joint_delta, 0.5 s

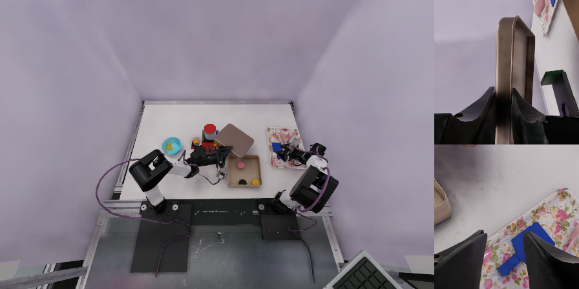R joints -37 79 39 -26 -69 -76, 293 -344 125, 69 65 -31, 72 -66 21, 38. L joints -48 99 33 60 30 97, 265 -64 166, 21 -97 -9, 5 10 -99, 16. Camera -164 14 945, 51 -1 -86, 0 -100 1

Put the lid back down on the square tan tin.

R542616522793441395505 L500499501493506497484
